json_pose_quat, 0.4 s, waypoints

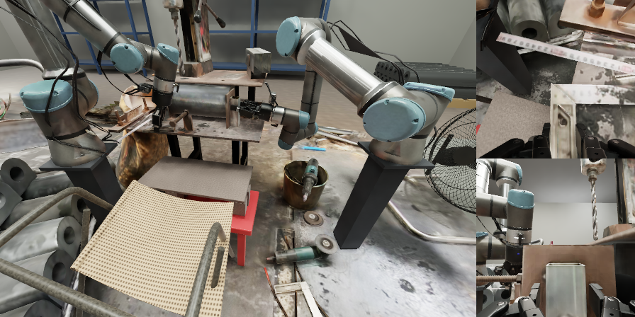R 272 14 92, 23 96 14, 97 -23 0, 58. L 205 349 17, -3 33 -94, 100 7 -1, 31. Camera -557 5 368, 83 -1 -56, -1 -100 0
{"right": {"position": [0.272, 0.014, 0.092], "rotation": [0.470, -0.513, -0.405, -0.592], "gripper": 0.058}, "left": {"position": [0.205, 0.349, 0.017], "rotation": [0.127, -0.673, -0.719, -0.113], "gripper": 0.031}}

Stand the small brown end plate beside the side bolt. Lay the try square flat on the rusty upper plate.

{"right": {"position": [0.261, -0.027, 0.092], "rotation": [0.467, -0.518, -0.403, -0.593], "gripper": 0.054}, "left": {"position": [0.205, 0.348, 0.017], "gripper": 0.000}}
